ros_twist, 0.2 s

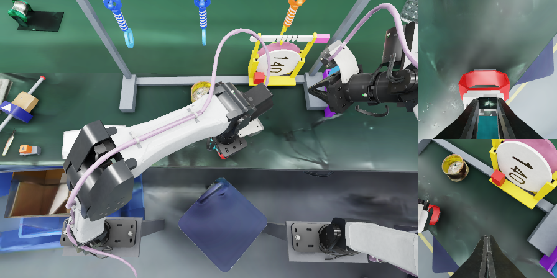R 343 -236 204, 38 53 -76, 65 -74 -19, 0. L 242 -26 78, 0 0 -100, -87 -48 0, 18. Camera 55 3 715, 30 2 -95, 2 -100 -2

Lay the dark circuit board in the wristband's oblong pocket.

right_twist: {linear: {x: 0.000, y: 0.000, z: 0.000}, angular: {x: 0.00, y: 0.00, z: 0.00}}
right_gripper: {position: 0.000}
left_twist: {linear: {x: -0.011, y: 0.001, z: 0.007}, angular: {x: 0.00, y: 0.00, z: 0.00}}
left_gripper: {position: 0.014}
